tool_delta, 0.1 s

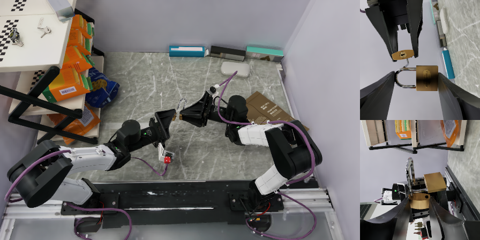R 49 743 475, -96 4 28, 3 100 -2, 29. L 2 755 463, 88 12 46, -17 98 7, 63. Camera 943, 4 86 52, 100 -4 0

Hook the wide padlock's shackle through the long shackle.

R500500500500500500471 L495495514501500499498
